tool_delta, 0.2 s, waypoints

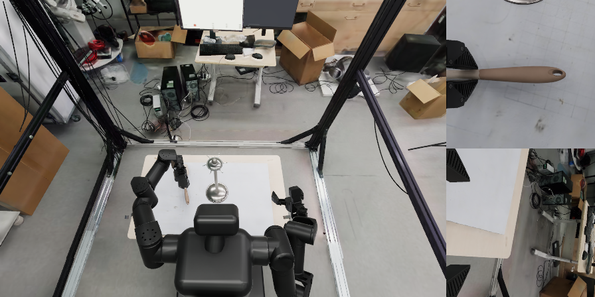R 317 1218 537, -17 59 79, 97 -2 23, 108. L -269 1409 646, 3 100 -6, -97 2 -26, 15. Camera 1451, -1 83 56, 100 1 0

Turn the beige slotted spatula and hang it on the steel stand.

L502516494507506483485
